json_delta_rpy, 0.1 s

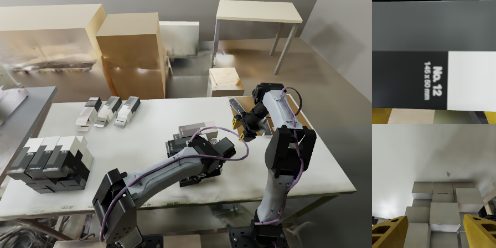R 375 -220 179, -2 41 -91, -99 -14 -5, 60. L 215 -15 168, 35 9 -93, 15 -99 -4, 94. Camera -95 42 810, 65 -4 -76, -7 -100 -1

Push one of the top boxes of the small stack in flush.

{"left": {"rotation": {"roll": 0.0, "pitch": 0.1, "yaw": -0.1}}}
